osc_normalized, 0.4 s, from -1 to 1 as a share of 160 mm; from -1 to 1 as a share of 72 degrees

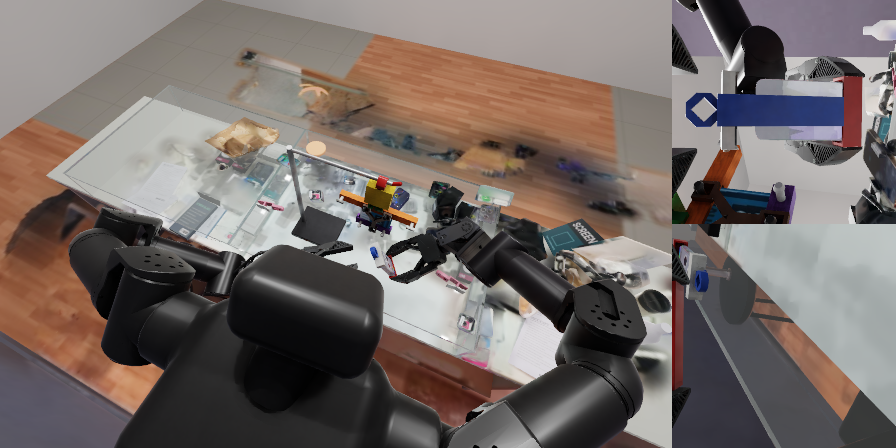R 374 -84 97, -45 64 -63, -83 -55 3, 68. L 312 19 214, 56 -82 11, 83 56 -4, 50. Camera 22 -66 894, 46 21 -86, 41 -91 0

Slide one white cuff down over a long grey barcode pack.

[-0.001, 0.000, 0.000, 0.000, 0.001, -0.002, 0.48, 0.007, -0.011, 0.009, -0.001, -0.001, -0.001, 0.03]
